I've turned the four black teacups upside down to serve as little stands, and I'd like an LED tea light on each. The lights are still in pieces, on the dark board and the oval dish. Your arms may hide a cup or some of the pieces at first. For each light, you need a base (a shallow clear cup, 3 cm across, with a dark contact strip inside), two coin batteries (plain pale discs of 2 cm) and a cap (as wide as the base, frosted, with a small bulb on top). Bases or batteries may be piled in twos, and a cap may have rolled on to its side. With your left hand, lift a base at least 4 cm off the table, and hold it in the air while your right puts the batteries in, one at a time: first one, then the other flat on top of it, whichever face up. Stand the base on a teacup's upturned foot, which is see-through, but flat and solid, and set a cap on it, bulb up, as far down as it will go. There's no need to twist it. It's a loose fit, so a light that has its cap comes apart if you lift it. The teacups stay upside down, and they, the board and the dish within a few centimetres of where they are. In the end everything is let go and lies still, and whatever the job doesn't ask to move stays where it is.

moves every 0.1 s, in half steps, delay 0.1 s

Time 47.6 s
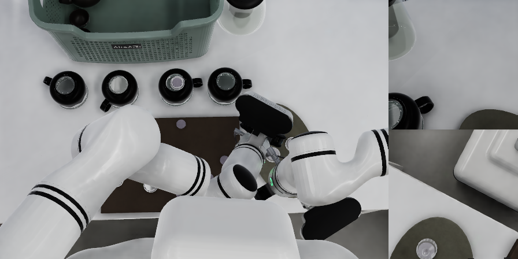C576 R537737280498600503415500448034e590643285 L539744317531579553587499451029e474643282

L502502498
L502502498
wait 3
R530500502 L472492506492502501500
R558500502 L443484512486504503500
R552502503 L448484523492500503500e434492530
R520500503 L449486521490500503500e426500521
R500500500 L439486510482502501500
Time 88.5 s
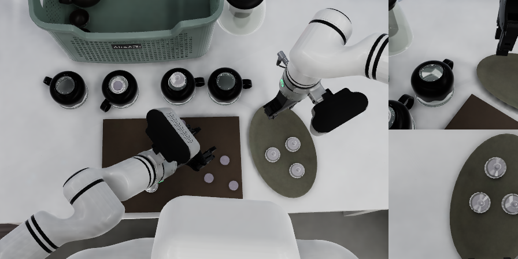C576 R544737320500600500415500448033e583630294 L507738304551576541561503420038e423672237

L554500473498514504500e533510514
L564496470496516502500
L543494483500510500500
L535496486500508500500
L531498488498508500500e508498529
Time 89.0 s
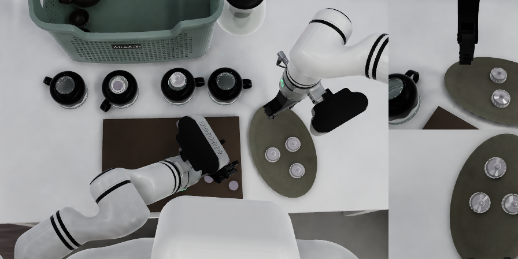C576 R544737320500600500415500448033e583630294 L517738298553578534552502415038e429674240

L533496488500508498500e504494534
L525496492502508500500
L516498497
L516496497500504500500
L516496497e500494524
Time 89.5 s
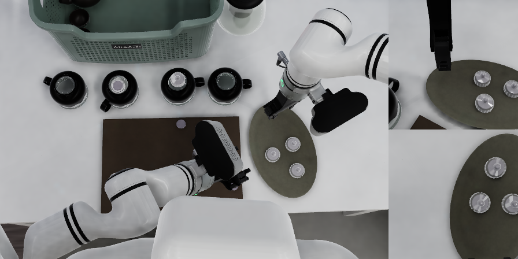C576 R544737320500600500415500448033e583630294 L523739294554579529547501412038e431674246

L514496499500502498500e496492528
L510496501502504500500
L506496502
L506496502
L504496502
